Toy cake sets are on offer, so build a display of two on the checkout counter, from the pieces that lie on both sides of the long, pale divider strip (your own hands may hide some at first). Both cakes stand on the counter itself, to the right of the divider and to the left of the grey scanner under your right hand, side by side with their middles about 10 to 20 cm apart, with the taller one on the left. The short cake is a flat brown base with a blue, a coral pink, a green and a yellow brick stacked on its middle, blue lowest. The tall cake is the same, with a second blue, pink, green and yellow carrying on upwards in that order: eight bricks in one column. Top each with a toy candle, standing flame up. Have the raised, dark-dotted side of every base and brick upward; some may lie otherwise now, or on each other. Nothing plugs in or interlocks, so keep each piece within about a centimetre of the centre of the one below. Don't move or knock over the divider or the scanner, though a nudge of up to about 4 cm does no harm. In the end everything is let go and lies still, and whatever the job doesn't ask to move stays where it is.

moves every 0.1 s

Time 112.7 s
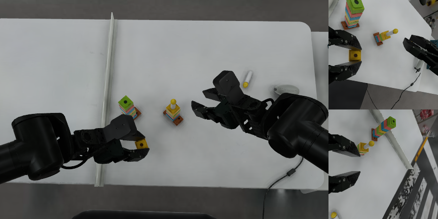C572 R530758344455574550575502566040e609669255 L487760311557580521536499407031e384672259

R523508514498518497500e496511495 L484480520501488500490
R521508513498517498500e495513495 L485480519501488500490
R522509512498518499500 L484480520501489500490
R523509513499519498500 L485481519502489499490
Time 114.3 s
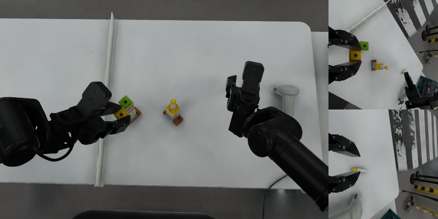C572 R566771364520569570597498474040e594687252 L474744329547577543567500426031e379667256

R512506506503509500500 L497496503
R509506504502507500500 L497497503
R506502503501504500500 L498498502
R504502502501503500500 L498498502
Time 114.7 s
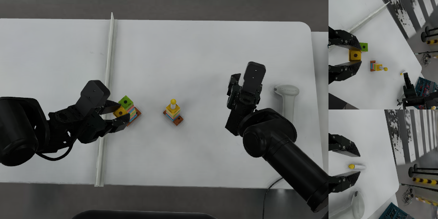C572 R569772366526567570594499466040e590690252 L474743329547577543568500427031e379666256

R506502504502504500500e492507498 L498498502500499500490
R506503503502505500500 L497498502
R506504502502505501500 L497498502501498500490
R507503503502505500500 L497498502
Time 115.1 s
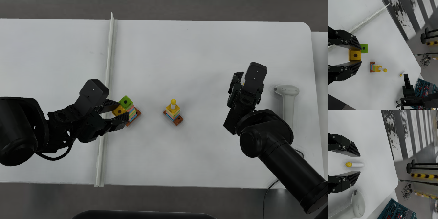C572 R572773367531565570592500460040e587692252 L473743330546577545569500428031e378666256

R504502502501503500500 L499499500
L499499501
hold
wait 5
R501504503 L501501506
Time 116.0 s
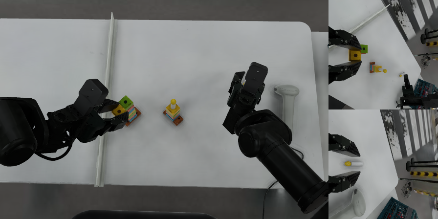C572 R572774367532564570591500458040e585693252 L473743331546576545570500428031e379667256

R501508505 L503502511
R502513508 L504505517
R503517510 L504507519
R504517510 L503509517
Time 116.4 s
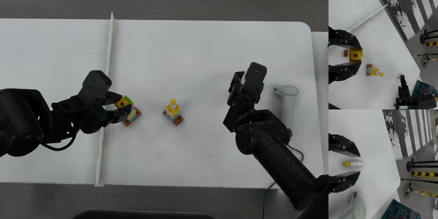C572 R573780370532564570591500458040e581694255 L475744337547576545570500428031e382669259

R504515510 L503510515
R503511509 L502510510
R503509507 L502510507
R502506505 L502508504
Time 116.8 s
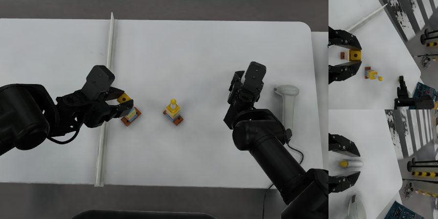C572 R575785373532564570591500458040e575694258 L476748341546576545570500428031e384671262

R501504504 L501507501
R500502503500500500466 L501504500
R500500502500500500466 L501503499
R499499502500500500475 L501502499
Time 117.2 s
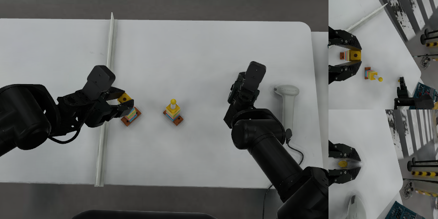C572 R575786373532564569591500458014e574694259 L476749341546576545570500428031e385671262

R499499501500500500492 L501502499
R499499501500500500494 L501502499
R499499500500500500494
R500500500500500500494
